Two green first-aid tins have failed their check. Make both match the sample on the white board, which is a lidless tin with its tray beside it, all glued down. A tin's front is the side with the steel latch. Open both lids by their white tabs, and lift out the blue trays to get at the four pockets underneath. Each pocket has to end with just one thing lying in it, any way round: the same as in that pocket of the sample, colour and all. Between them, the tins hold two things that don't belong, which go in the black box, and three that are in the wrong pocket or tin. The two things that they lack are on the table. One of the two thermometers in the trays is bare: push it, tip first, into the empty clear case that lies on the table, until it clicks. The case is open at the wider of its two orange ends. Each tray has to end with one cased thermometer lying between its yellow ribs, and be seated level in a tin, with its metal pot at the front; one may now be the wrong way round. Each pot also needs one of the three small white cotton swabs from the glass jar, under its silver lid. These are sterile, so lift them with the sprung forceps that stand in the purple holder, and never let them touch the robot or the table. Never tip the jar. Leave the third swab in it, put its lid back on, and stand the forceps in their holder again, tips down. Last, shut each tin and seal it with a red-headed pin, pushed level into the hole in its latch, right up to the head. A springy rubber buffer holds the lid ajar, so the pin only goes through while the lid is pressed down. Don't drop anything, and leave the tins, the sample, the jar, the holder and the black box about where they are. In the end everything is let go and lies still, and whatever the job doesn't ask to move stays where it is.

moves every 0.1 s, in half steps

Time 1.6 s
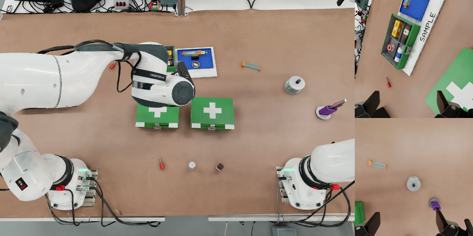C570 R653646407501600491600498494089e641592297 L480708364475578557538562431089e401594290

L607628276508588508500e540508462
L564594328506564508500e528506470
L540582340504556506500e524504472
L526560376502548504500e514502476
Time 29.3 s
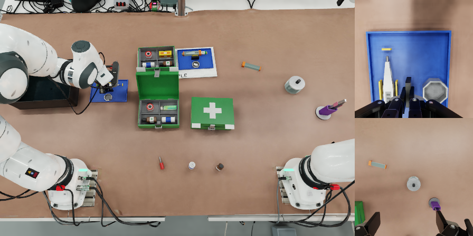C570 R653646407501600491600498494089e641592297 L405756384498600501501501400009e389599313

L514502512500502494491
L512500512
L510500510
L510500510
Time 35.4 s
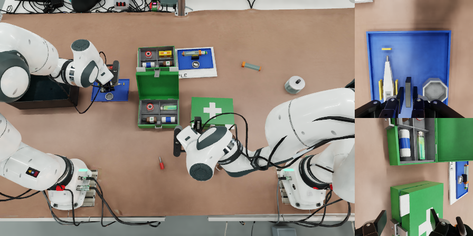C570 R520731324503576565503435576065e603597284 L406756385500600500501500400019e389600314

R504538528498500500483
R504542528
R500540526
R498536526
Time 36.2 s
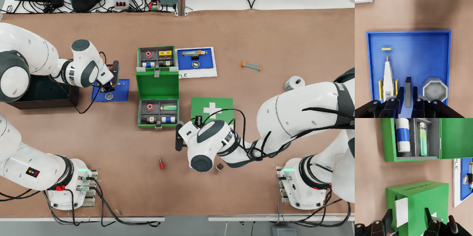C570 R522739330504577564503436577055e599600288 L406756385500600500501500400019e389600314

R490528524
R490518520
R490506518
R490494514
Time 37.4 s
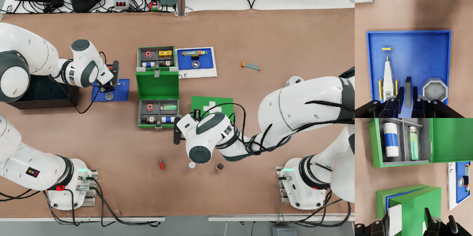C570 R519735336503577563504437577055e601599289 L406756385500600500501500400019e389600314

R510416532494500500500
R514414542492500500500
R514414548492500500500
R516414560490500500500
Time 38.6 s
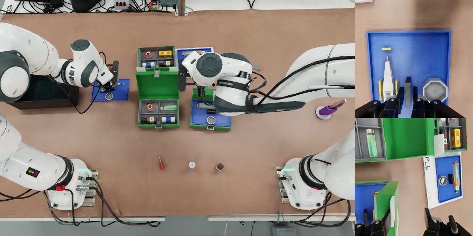C570 R524709370502593536505464593055e615594293 L406756385500600500501500400019e389600314

R488516594464498502500
R488528588466498500500
R486532584466498498500
R484534572468498498500
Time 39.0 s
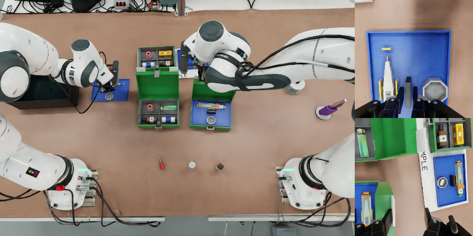C570 R525711383501598522505478597055e611598301 L406756385500600500501500400019e389600314

R484534560470498500500
R482534550474498500500
R482530542476498502500
R482526532478498502500
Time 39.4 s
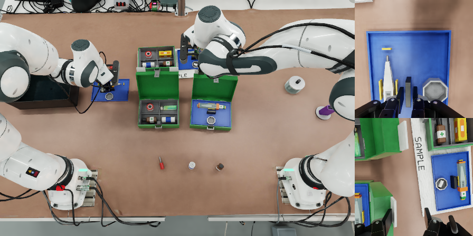C570 R526716392501599512506488599055e607604310 L406756385500600500501500400019e389600314

R482524524478498502500
R482520518480498502500
R482518514482498502500
R480512506484496502500
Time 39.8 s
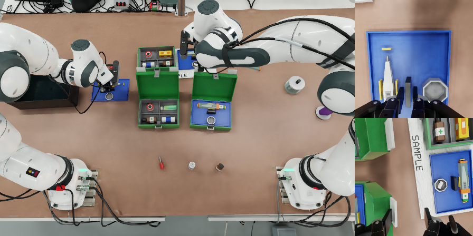C570 R526719397501600507506493600055e605608314 L406756385500600500501500400019e389600314

R482508500488496502500
R482502494490496502500
R482500490490498502500
R484500490492498504500
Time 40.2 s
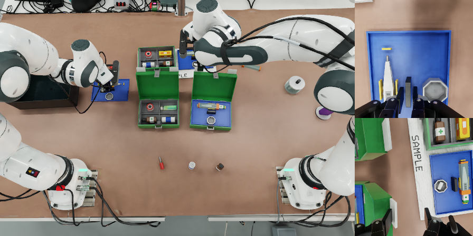C570 R525719398502600505506495600055e604609316 L406756385500600500501500400019e389600314

R484502490492498504500
R486502490492498504500
R486502490492498504500
R486490486492498504500 L500492500
R486476482492498504500 L500482500
R486462478492498502500 L500464500
R488448472490498502500 L500448498
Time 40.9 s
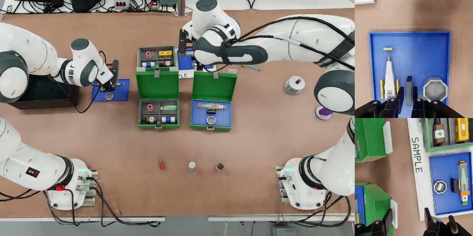C570 R524718398501600505506495600055e604609315 L406755386500600500501500400019e388599313

R494428452490498502500 L498422496500498500500
R500412436492498502500 L494404496500494500500
R522428392492498502500 L482404494500476502500
R544450352492498502500 L472412494500458504500
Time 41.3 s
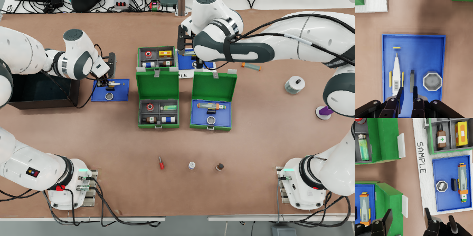C570 R523708392501600504504496600055e607605311 L406742386502600500507499400019e384595305

R564492322492500502500 L470436492500456504500
R576524312494502500500 L472456490500460504500
R574562324 L482478490500474504500
R570592336 L488492492500484506500
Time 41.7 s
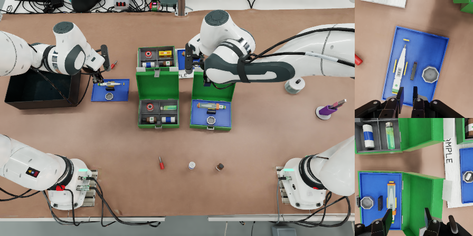C570 R530710372502600501504498600055e614597300 L403735386502600500524499403019e381592299

R564608350 L492498494500492506500
R560614360496502504500 L494500496500496506500
R546600392496502504500 L496500496
R534586422496502504500 L496500498
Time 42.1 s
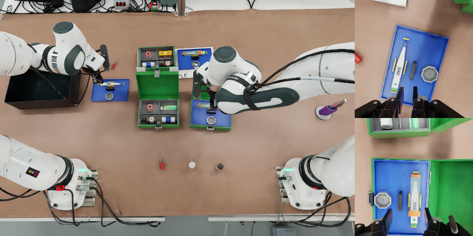C570 R539730352502600501503499600055e616594295 L402735386502600499526499403019e381592298

R518556452 L496500498
R506538474 L496500498
R498526484 L496500498
R494522488 L496500498
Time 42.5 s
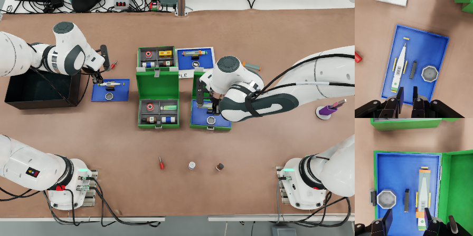C570 R542736348501600500503500600055e616595295 L402735386501600499526499404019e381592298

R494518490
R494514490
R496512490
R496508490
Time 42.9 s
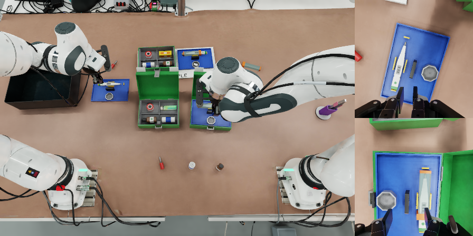C570 R541737348501600500503500600055e615595296 L402735385500600499527500404019e381592298

R496508490
R496508490
R496508490
R496508490
R496508490
R496506490
R498504492
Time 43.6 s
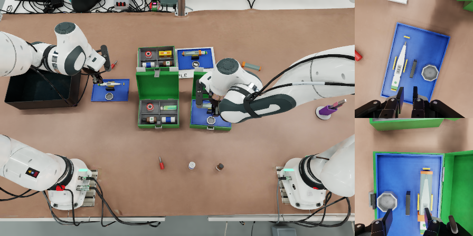C570 R541738347501600500504500600055e615595296 L402735385500600499527500404019e381592298

R498502494
hold
hold
hold
R498504498500504502464
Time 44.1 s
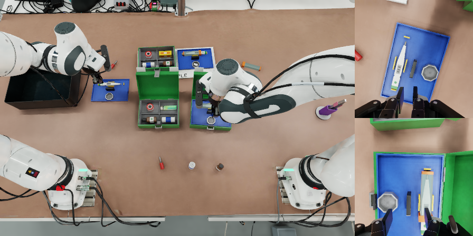C570 R541738347501600500504500600055e614595297 L402735385500600500527500404019e381592298

R498510498500506502464
R498516498500506500465
R498518498500506500481
R498520500
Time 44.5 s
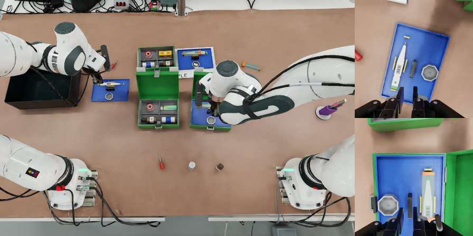C570 R540740346500600500507500600019e614596297 L402735385500600500527500404019e381592298

R498520502
R500520504
R502520506
R502518508
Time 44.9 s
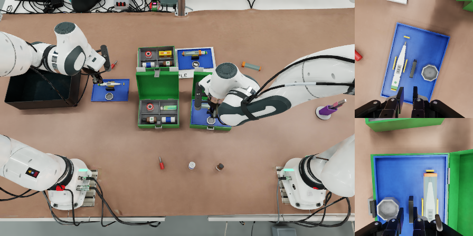C570 R540743346499600499508501600019e612597299 L402735385500600500527500404019e381592298

R502520508
R502520508
R502518508
R502512508
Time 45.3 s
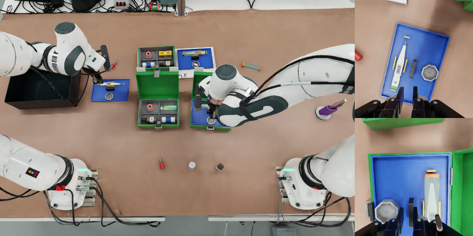C570 R540746346499600499509501600019e611598300 L402735385500600500527500404019e381592298

R502506510
R502502510
R502500510
R502500510
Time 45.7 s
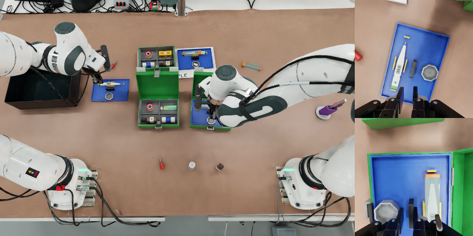C570 R540746346499600499509501600019e611598301 L402735385500600500527500404019e381592298

R502500510
R502500510
R500500508
R500500506
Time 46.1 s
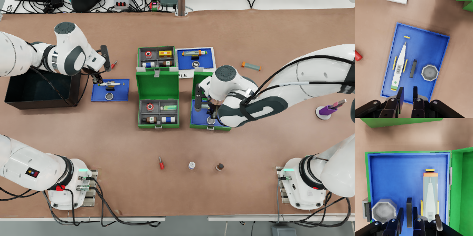C570 R540747346500600500508500600019e610598301 L402735385500600500527500404019e381592298

R498500504
hold
hold
R498500504500502500480
R498500504500502500480
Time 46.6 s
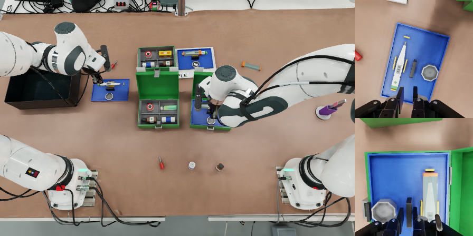C570 R540747346500600500508500600019e610598301 L402735385500600500527500404019e381592298

R498500504500500500481
R498500502500500500491
R498500502500500500491
R498500502500500500491
R498500502
R498500502
R498498502
R498498502
R498500502
R498498502
R498498502
R498498502
R498500502
R498498502
R498498502
R498500502
R498490502 L542492474502504500514
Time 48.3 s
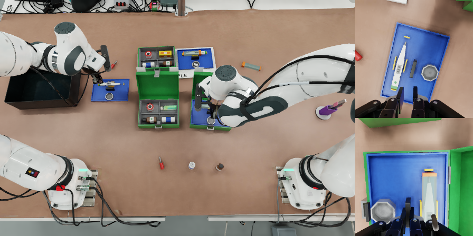C570 R541747347500600500509500600009e610598301 L402735385500600500527500404019e381592297

R498482502 L584484446504508500514
R498472500 L624476424504512500514
R498462500 L642468410506512500500
R504440492 L646466414506512500500
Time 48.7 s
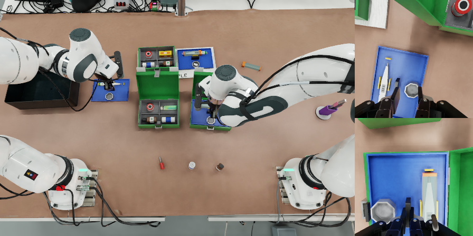C570 R540746347500600500509500600008e611598300 L420733375500600501520501402033e382590293

R508416488 L642466420506512500500
R540402480 L640470432504510500500
R574398472 L640476440504510502500
R620408462 L646494452504510502500
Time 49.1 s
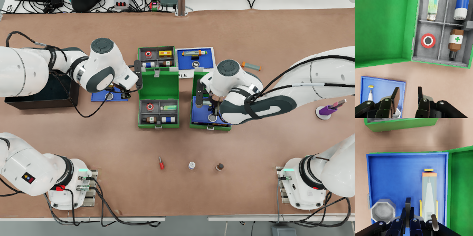C570 R541738348500600501509499600009e615595296 L440729364500600503514503401033e384589287

R660420456 L654508464504512502500
R688426460 L662524476504512502500
R700428462 L668540486502510502500
R696426480 L674550496500510502500
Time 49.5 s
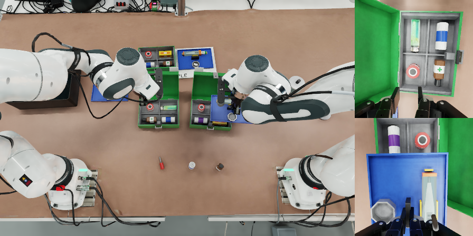C570 R566729345502600501509499600009e631589281 L464728356500600507505507400033e391591290

R688422494 L676554502500510502500
R672436522498500506491 L644566510498506502500
R658452546498498506491 L608576512498504502500
R630508566 L564572514
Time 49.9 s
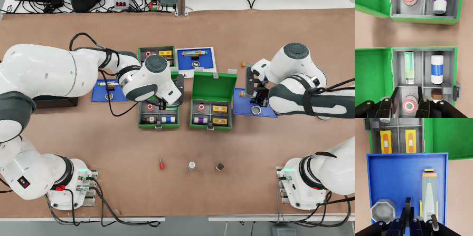C570 R591721352500600501510499599009e644589270 L483735355500600507500507400033e403597299

R606558578 L536562516
R578596592 L524544516
R560622608 L518532514
R548630618496496496491 L516522514
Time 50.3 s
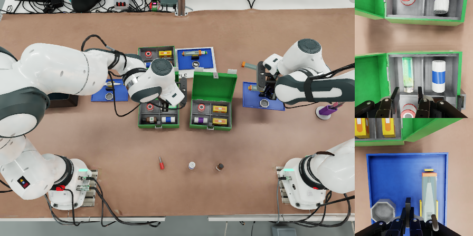C570 R603732364498600502510498599009e639589281 L485740355499600506499506400033e407600302

R540630630496496496491 L516520514
R526618606 L516518514
R516604578 L516518512
R504578544 L516518512
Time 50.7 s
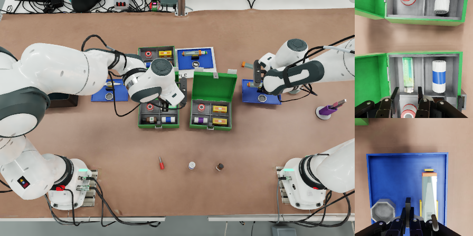C570 R609750378501600501509499600009e627595304 L485740355499600506499506400033e407600302

R498552522 L516520512
R492526510498500506491 L516520512
R490510504498500506491 L516520512
R492500502498500508491 L516518512
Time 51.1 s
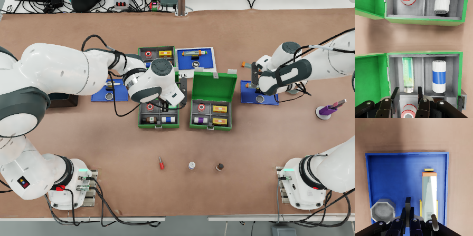C570 R609756380502600500509500600009e623599311 L485740355499600507499507400033e407600302

R494502500498500506491 L516518512
R494502500498500506491 L514516510
R496502500 L512514510
R496502500 L512512508
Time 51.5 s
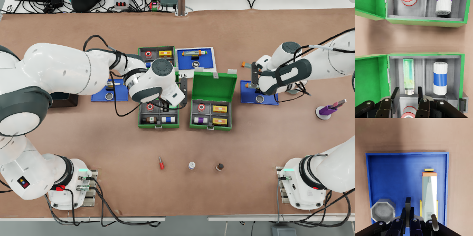C570 R608756380502600500509500600009e623599311 L485741356499600507499507400033e408601303

R496502500 L510510508
R496502500 L510510508
R496502500 L510510508
R496502500 L510510508
R496502500 L510510508
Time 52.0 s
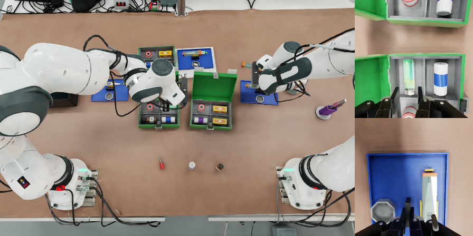C570 R608756380500600500509500600008e624599311 L486741356499600507500507400033e408601303

R496502500 L510510506
R496502498 L508508504
L504506502
hold
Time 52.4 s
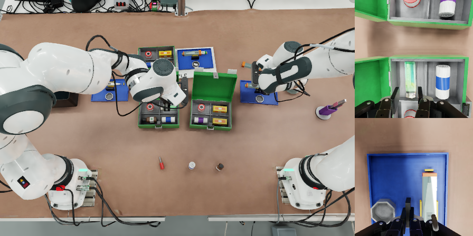C570 R608756380499600500509500600008e624599311 L486743357500600507500507400033e409602304

hold
hold
hold
R500500498500500500514
R500500500500500500510
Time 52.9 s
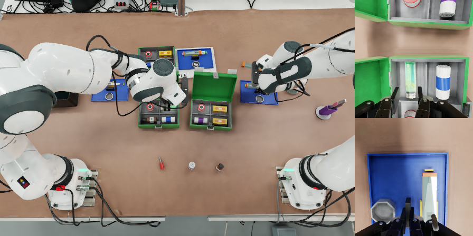C570 R608756380499600500509500600008e624599311 L486743357500600507500507400033e409602304

R500500500500500500510
hold
R502498502
R504496502
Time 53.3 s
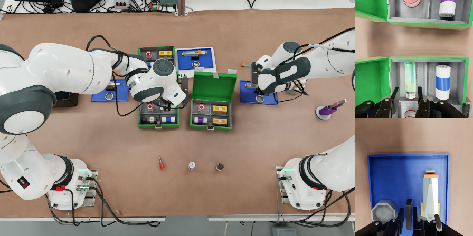C570 R607756380499600499509501600018e624599312 L487743357500600507500507400033e409602304

R504494502
R504494502
R504496500
R504496500
R504496500 L500504500
R504496500 L500510502
R504496500 L498516502
R504496500 L498522504500502500500
R504496500 L498526502
R504496500 L500528502
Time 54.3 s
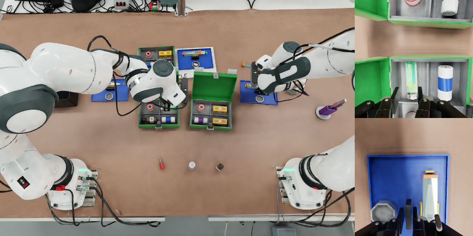C570 R607756380499600499509501600018e624599312 L486745357500600507500507400033e410603305

R504496500 L500528502
R504496500 L500528502500502500500
R502496500 L500526502
R502496498 L502526502
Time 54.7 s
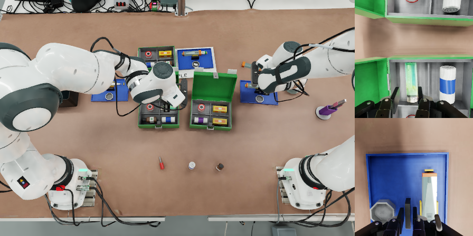C570 R608756380499600499509501600018e624599312 L486748358500600508499508400033e411604307

R500496498 L502526500
R500496498 L502526500
R500496498 L502526500
R500496498 L502526502
